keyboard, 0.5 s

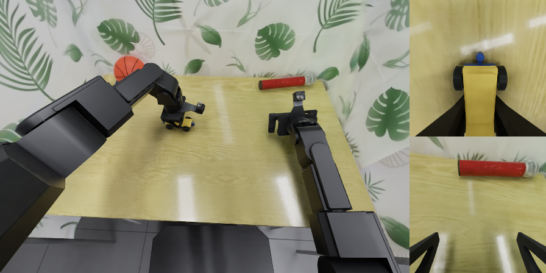R 283 515 389, 5 54 84, 99 -12 1, 99. L -99 560 390, 8 100 -1, -14 0 -99, 30. Base. Camera 579, 0 86 51, 100 0 0

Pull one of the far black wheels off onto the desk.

L> d10 r35 w11 i6 e2 x30
